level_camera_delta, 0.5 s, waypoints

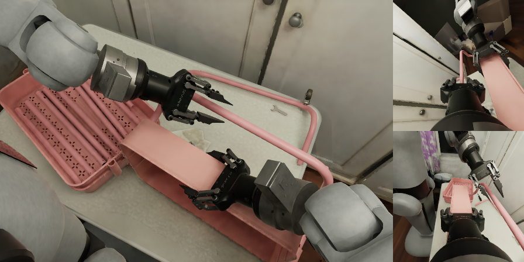R -7 569 211, -65 60 47, 56 -5 83, 75. L 53 505 305, 85 53 -2, -41 64 -65, 36. Camera 833, 0 89 46, 100 0 0

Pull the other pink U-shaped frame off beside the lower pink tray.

R500500500500500500460 L519516500500500500501
